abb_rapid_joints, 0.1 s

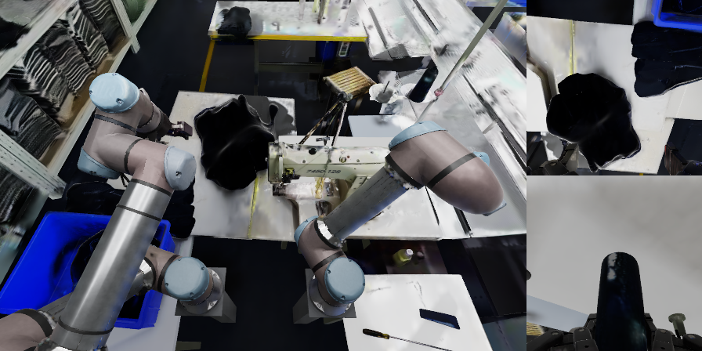R joints 27 -53 95 -122 -46 -102, 564 -634 150, 57 42 -71, -59 81 1, 49. L joints 72 -127 113 -102 -82 -16, 368 291 516, 46 0 -89, -2 100 -1, 87. Camera -157 5 1097, 55 1 -83, 1 -100 0
T_ROB_R: MoveAbsJ [27.1,-53.4,94.6,-121.9,-46.2,-102.1], vmax, fine, tool0;
T_ROB_R: g_MoveTo 48.8;
T_ROB_L: MoveAbsJ [72.4,-126.8,112.5,-101.6,-82.1,-16.4], vmax, fine, tool0;
T_ROB_L: g_MoveTo 87.3;

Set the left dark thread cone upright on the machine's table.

T_ROB_R: MoveAbsJ [27.1,-49.1,95.8,-127.4,-46.2,-102.2], vmax, fine, tool0;
T_ROB_R: g_MoveTo 8.6;
